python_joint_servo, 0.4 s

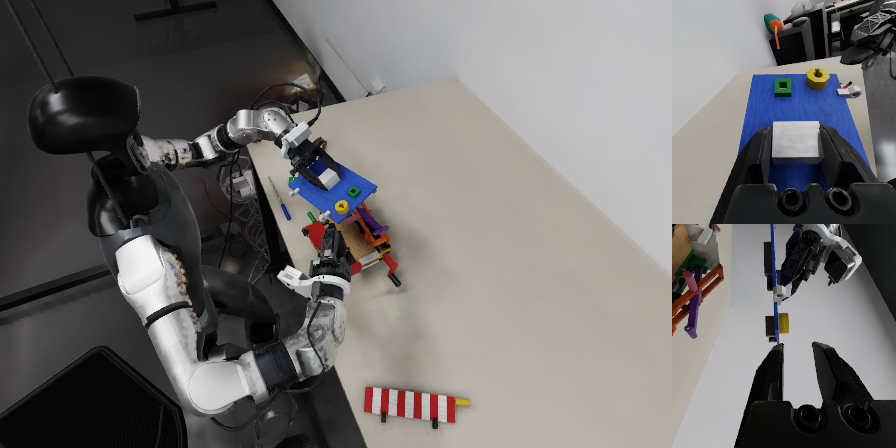R joints -17 -73 15 6 -48 -49 -35, 300 -139 233, 48 87 12, -36 7 93, 22. L joints -51 37 -18 -11 -28 43 -47, 341 -10 230, 38 -88 -29, -91 -29 -29, 34. Camera 117 -545 792, 26 58 -77, 92 -40 0
right.servo_j([-0.304, -1.268, 0.257, 0.098, -0.846, -0.858, -0.607])
right.gripper.move(0.022)
left.servo_j([-0.888, 0.650, -0.322, -0.187, -0.494, 0.754, -0.823])
left.gripper.move(0.034)

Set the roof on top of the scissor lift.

right.servo_j([-0.356, -1.243, 0.299, 0.096, -0.884, -0.858, -0.568])
right.gripper.move(0.021)
left.servo_j([-0.889, 0.649, -0.314, -0.184, -0.494, 0.757, -0.824])
left.gripper.move(0.000)
